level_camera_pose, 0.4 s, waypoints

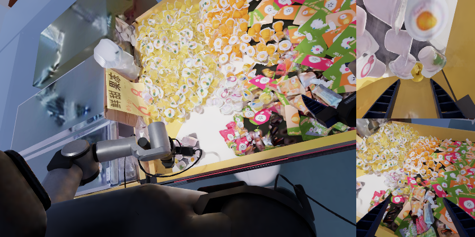R 110 490 193, -44 57 69, 85 1 53, 102. L -478 791 72, -35 92 -15, 12 -12 -99, 55. Camera 853, -47 84 29, 87 49 0
R528622298456557569585501553102 L380698268465592485512488401055

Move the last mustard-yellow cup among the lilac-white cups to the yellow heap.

L376708266464592485510488401054
